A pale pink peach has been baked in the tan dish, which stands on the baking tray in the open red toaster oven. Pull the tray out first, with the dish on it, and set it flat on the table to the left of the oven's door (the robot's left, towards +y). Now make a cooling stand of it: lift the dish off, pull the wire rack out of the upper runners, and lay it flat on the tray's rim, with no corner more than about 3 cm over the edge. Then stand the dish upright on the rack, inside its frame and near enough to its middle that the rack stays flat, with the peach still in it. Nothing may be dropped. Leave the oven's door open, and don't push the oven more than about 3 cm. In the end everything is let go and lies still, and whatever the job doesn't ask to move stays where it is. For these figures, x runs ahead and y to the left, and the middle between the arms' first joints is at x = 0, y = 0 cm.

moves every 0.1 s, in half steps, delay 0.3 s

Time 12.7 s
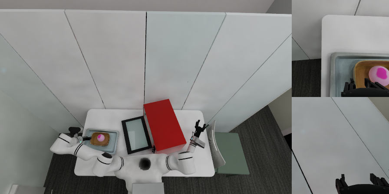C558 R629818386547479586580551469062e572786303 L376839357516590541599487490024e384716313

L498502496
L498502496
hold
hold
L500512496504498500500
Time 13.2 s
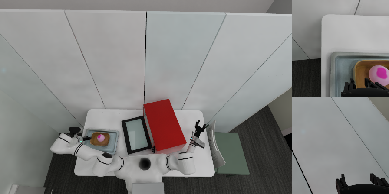C558 R629818386547479586580551469062e572786303 L376839357515590541599488490024e384718311

L500524496510496498500
L502538490512494496500
L500544490512494498500
L506546500506494498500
L506542508
L507532518
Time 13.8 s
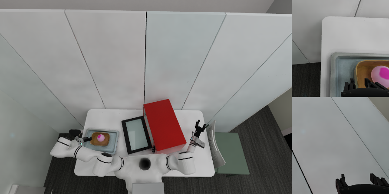C558 R629818386547479586580551469062e572786303 L377845357515586549599488490024e382723309

L507528518
L506516512500500500476
L504506504500502500476
L500500502500500500487
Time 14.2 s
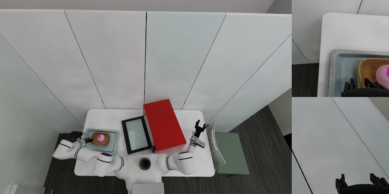C558 R629818386547479586580551469062e572786303 L377852359515586549599487492024e382730308

hold
hold
hold
hold
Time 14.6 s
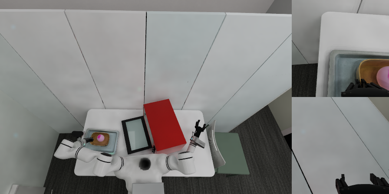C558 R629818386547479586580551469062e572786303 L378853359515586549599487492003e383730309

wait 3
L500486500
L502472502
L502462516
L501460528502498500498
L510468556502496500498
L518478577502494500498
L535486607502492500498
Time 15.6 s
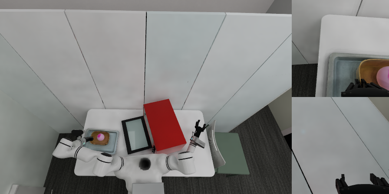C558 R629818386547479586580551469062e572786303 L379847362515586549599487493003e383726311

L542494617500490500498
L548498624502492500498
L550504616502494500498
L547512592502496500498
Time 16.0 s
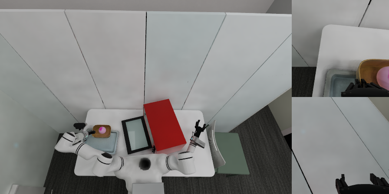C558 R629818386547479586580551469062e572786303 L383844380511586550599487502003e388725320

L544514575502498500498
L529520547
L523522535500500500498
L517526517
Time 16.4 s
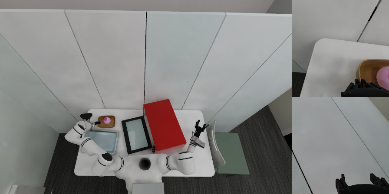C558 R629818386547479586580551469062e572786303 L390846399507585551599487508003e397728332

L512524506
L504522498
L502522496
L502514496498500500523
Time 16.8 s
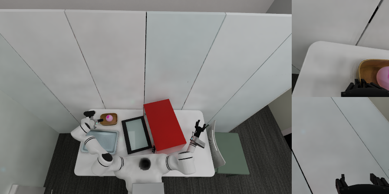C558 R629818386547479586580551469062e572786303 L393850404507585552599487508003e402734336

L502506496498500500523
L500500500500500500518
hold
hold
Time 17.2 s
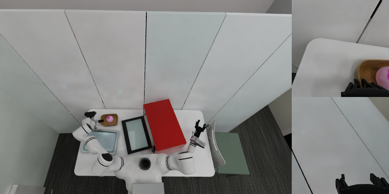C558 R629818386547479586580551469062e572786303 L393852404507586551599487508022e403736336

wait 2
L498488494
L498474490
L496454490
L494440490502500498500
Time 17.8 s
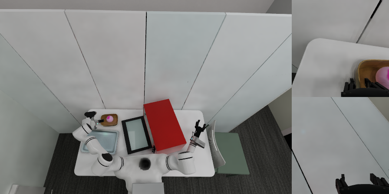C558 R629818386547479586580551469062e572786303 L394852403507586551599487508025e402734336

L512442488502500486500
L530448487503502478500
L567456476501506466500
L587456471501508458500
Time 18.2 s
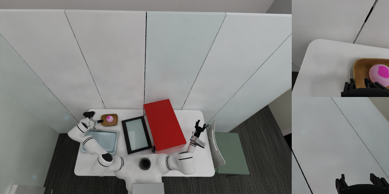C558 R629818386547479586580551469062e572786303 L395843400511585551598483508025e398726334

L605462459500508450500
L617464456498508446500
L623468454498506446500
L625470456500506446500
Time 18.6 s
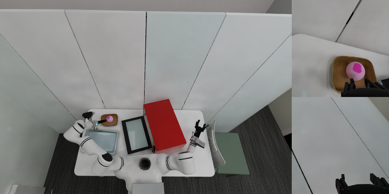C558 R629818386547479586580551469062e572786303 L412834394537578550589455503025e395724330

L626474452498506448500
L626474452498506448500
L629474454498504450500
L627476454497502452500
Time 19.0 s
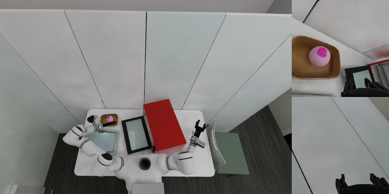C558 R629818386547479586580551469062e572786303 L437827385566558547566425500025e393730327

L629474454497502452500
L629476454497502452500
L625478458497502456500
L619478462497502458500
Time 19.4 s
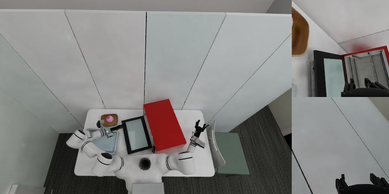C558 R629818386547479586580551469062e572786303 L463821377583533546537407499025e395743326

L601480471499500466500
L587484477499500472500
L558490490499500480500
L542494497498500486500
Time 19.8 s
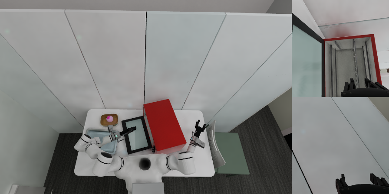C558 R629818386547479586580551469062e572786303 L486817370589509544510401499025e401757324

L522496501500500494500
L508498500
hold
hold
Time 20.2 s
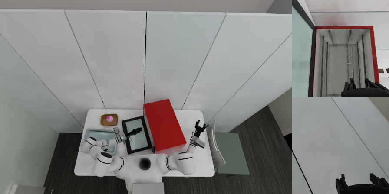C558 R629818386547479586580551469062e572786303 L495815368590500544500400500025e406765323

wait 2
L512498504
L524500511
L547500521
L561500528
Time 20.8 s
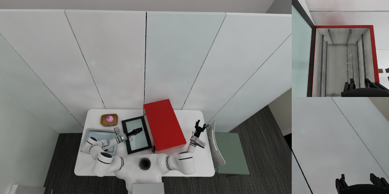C558 R629818386547479586580551469062e572786303 L495816369590500544500400500025e408765323

L567498528
L567500528
L557500524
L545498517
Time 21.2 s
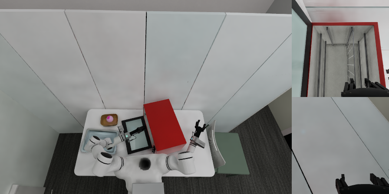C558 R629818386547479586580551469062e572786303 L506815374590500545500400500025e413767326

L534500515
L528500513
L518500507498498500476
L508500502498498500476
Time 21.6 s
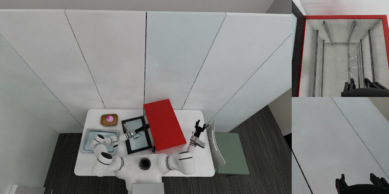C558 R629818386547479586580551469062e572786303 L515815378590500544500400500025e419768328

L500500500500500500487
hold
hold
hold
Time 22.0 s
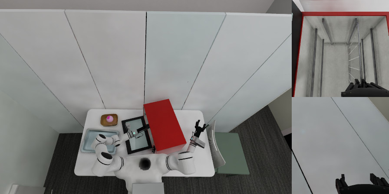C558 R629818386547479586580551469062e572786303 L517815379589500545500400500003e421769329

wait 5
L488498498
L474498493
L450498488
L434500486
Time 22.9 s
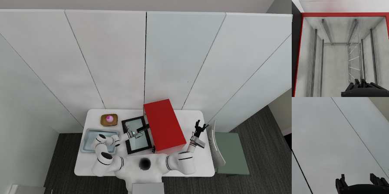C558 R629818386547479586580551469062e572786303 L516815378589500545500400500003e419768328

L411500481
L395500477
L383500474
L381500474
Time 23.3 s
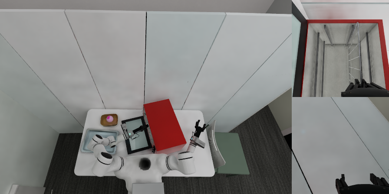C558 R629818386547479586580551469062e572786303 L504815375590500544500400500003e413766326

L381500474
L383500472
L387500472
L393500471
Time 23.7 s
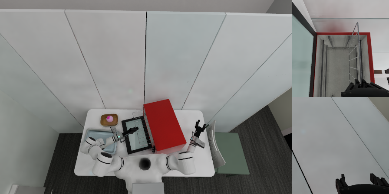C558 R629818386547479586580551469062e572786303 L481815370590500544500400500003e404764320

L409500473500494500498
L427502472498490500498
L423508464496476504498
L411510459494464506498
